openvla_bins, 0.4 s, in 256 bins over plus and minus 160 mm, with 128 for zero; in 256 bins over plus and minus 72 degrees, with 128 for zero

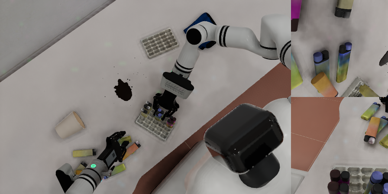R 51 59 1207, -33 73 60, -86 -50 13, 26. L -71 134 1117, 41 -47 78, -27 -88 -38, 30. Camera 1203, 0 -26 -97

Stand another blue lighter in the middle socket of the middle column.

128 128 128 128 128 128 109 109 150 121 139 100 181 149
